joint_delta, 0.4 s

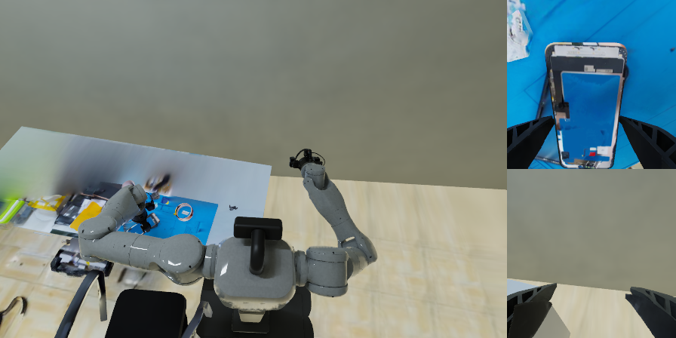R joints -64 -51 62 -106 71 46 -41, 578 -199 227, 82 8 -57, 9 -100 0, 79. L joints 7 -8 32 -78 -26 36 -48, 262 561 22, -12 12 -99, -70 -71 0, 70. Camera -191 7 1265, 55 2 -83, 6 -100 2

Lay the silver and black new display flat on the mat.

R500500500500500500500501 L508496503507493494507508
